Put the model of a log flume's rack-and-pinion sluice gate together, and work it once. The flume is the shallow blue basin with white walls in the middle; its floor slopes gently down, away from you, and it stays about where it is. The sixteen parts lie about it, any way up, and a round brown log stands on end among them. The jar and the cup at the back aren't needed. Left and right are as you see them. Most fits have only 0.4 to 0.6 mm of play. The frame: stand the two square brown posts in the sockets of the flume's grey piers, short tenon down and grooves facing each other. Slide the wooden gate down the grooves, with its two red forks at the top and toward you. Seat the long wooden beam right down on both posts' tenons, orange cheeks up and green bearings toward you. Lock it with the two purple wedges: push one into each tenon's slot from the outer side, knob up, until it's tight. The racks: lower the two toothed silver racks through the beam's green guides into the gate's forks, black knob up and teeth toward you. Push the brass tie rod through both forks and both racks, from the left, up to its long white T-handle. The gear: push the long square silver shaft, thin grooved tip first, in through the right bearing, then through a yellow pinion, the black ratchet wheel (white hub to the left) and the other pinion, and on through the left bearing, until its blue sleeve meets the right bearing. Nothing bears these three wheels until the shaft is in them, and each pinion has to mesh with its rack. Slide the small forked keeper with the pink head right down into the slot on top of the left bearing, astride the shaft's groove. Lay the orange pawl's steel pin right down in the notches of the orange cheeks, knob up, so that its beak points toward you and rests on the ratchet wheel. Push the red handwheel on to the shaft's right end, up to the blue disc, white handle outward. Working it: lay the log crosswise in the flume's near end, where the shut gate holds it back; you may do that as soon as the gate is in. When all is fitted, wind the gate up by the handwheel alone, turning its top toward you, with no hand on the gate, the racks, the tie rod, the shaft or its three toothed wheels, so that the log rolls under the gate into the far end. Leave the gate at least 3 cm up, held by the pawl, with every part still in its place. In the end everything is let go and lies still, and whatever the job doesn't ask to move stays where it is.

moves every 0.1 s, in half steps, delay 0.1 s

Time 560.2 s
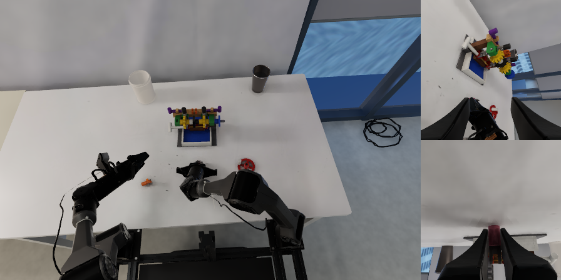C561 R481743356506570571400500507014 L436696341554539574550414509052

R496504498
R496504498
R496504498
R496504498
R496504498
R496502498
R496502498
R497502497
R496502498
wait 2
R499502499499498501514
R499502499499500501507
hold
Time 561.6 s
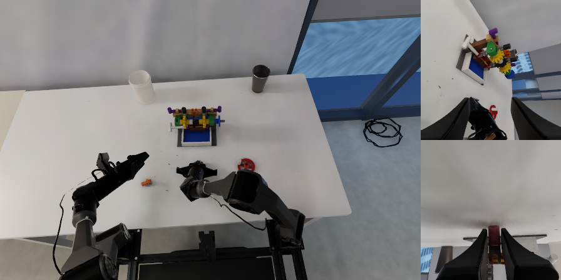C561 R480744355503571570400499506023 L436696341554539574550414509052

R505496503
R508494503
R508496503
R507496502
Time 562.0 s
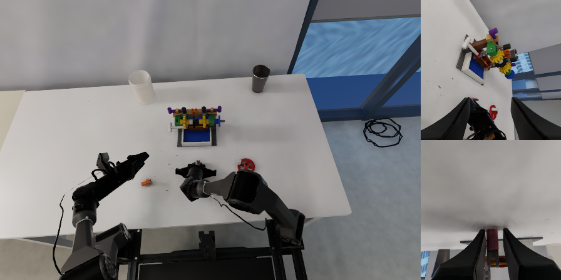C561 R480744355503571570400499506021 L436696341554539574550414509052

R506482489
R505470479503502497500
R502460469
R498454464
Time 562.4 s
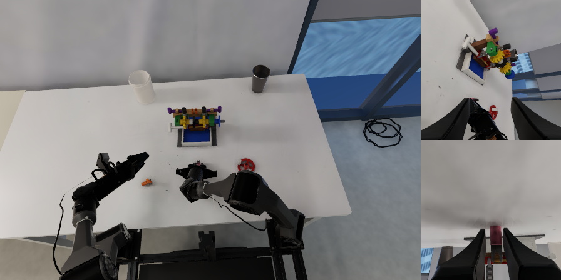C561 R481742353505570571400500507021 L436696341554539574550414509052

R497458476499500501510
R499462490494498502510
R500474497496498501506
R499482501
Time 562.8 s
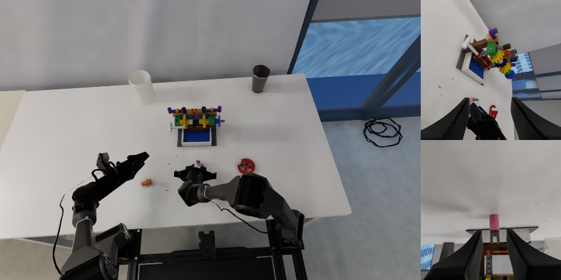C561 R480737350505571571400500506030 L436696341554539574550414509052

R497490503
R497490503
R496490504
R496490504
R497490503
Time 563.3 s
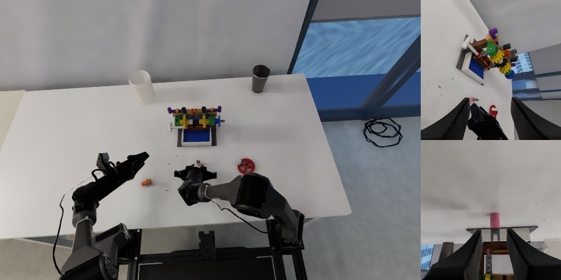C561 R480736350505571570400501506031 L436696341554539574550414509052

R498492504
R499496501
hold
hold
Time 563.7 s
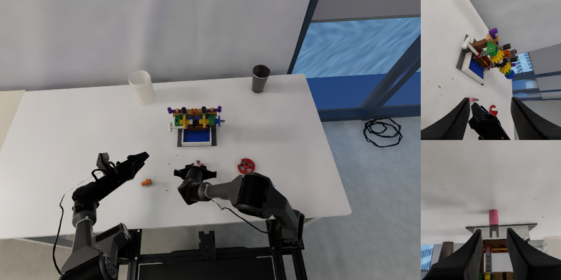C561 R480735350504571570400500506031 L436696341554539574550414509052

hold
R500510516499500501500
R501520528496500501500
R499532538
R498544540
R497544532
